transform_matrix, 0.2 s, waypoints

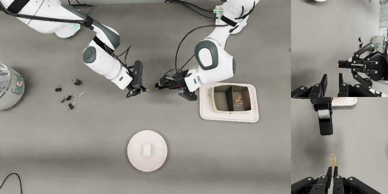R 468 -13 123, 6 53 -85, 99 -12 0, 9. L 465 69 156, -2 -80 -59, 1 -59 81, 27. Camera 835 42 1035, -34 -4 -94, -1 100 -4
right matrix: 0.101 0.993 0.060 0.468 0.841 -0.117 0.528 -0.013 0.531 -0.003 -0.847 0.123; gripper: 0.009
left matrix: 1.000 0.006 -0.019 0.465 -0.012 -0.593 -0.805 0.069 -0.016 0.805 -0.593 0.156; gripper: 0.027

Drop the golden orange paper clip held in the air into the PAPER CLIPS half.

right matrix: 0.020 1.000 0.008 0.472 0.823 -0.021 0.568 0.003 0.568 -0.005 -0.823 0.132; gripper: 0.000
left matrix: 1.000 -0.003 0.001 0.468 -0.001 -0.572 -0.820 0.054 0.003 0.820 -0.572 0.155; gripper: 0.026
